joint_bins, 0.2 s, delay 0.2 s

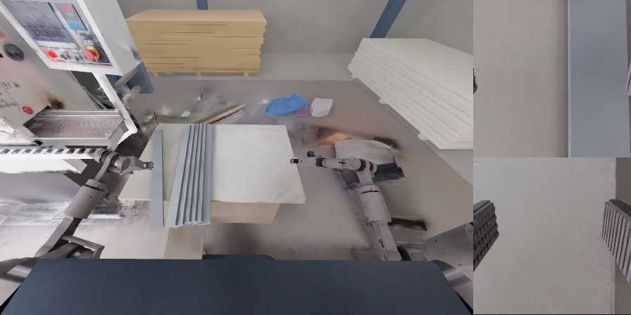R joints -88 93 111 -100 34 65 -6, 621 -333 109, 63 25 -74, 8 -96 -25, 62. L joints 66 95 -93 -86 3 82 -34, 566 505 96, 46 15 -88, 31 -95 0, 81. Torso joints 103. Base. Head 0 49. Camera 59 1 793, 65 0 -76, 1 -100 1

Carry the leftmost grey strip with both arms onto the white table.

128 128 128 128 128 128 128 203 128 128 128 128 128 128 128 255 128 136 127 128 128 128
